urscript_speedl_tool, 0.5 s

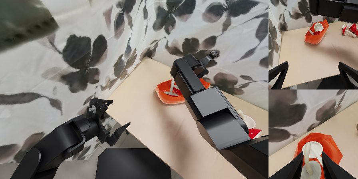R 359 491 397, 67 68 30, 40 1 -92, 35. L -46 400 137, 71 42 57, 63 0 -78, 99. Base. Camera 688, 2 86 50, 100 -2 0

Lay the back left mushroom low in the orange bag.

speedl(in_tool([0.063, 0.074, -0.035, 0.02, 0.07, -0.03]), a=5) # right
rq_move(161) # right
speedl(in_tool([0.000, 0.000, 0.000, 0.00, 0.00, 0.00]), a=5) # left
rq_move(2) # left
set_base([0.000, 0.000, -0.003])
